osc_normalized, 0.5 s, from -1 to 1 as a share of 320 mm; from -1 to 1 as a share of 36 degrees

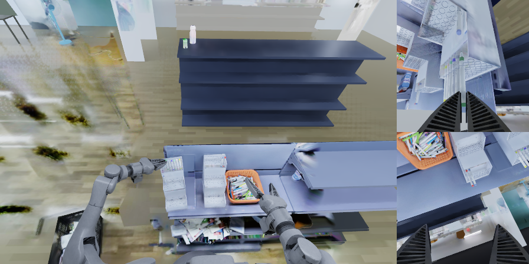R 347 -260 547, 93 3 -36, 10 94 32, 119. L 608 220 365, 56 -66 -50, 76 65 1, 8. Camera -58 57 1309, 70 -5 -71, -5 -100 2

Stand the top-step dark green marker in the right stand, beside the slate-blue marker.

[0.000, 0.000, 0.000, 0.000, 0.000, 0.000, -0.98, -0.012, 0.001, 0.171, 0.000, 0.000, 0.000, 0.96]
